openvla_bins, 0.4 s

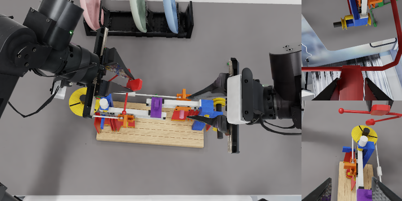R 83 13 529, -85 7 52, 7 -96 25, 36. L -44 -33 543, 71 25 66, 11 -96 25, 21. Camera 853, 4 -42 -91

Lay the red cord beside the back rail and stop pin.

128 128 128 128 128 128 107 152 146 129 126 139 122 0
